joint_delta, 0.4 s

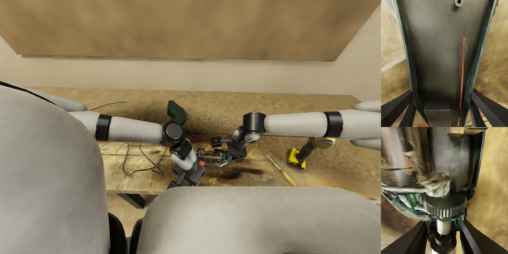R joints -59 52 -83 -122 18 63 -35, 369 -140 24, -1 1 -100, 99 -14 -1, 36. L joints -62 49 -91 -124 -63 -41 -58, 268 63 22, 1 0 -100, 52 85 1, 59. Torso joints 702. Base. Camera 62 61 535, 69 -1 -72, 0 -100 1

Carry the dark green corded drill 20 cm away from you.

R451526498466517506453464 L452518509468577481482458 B500500500
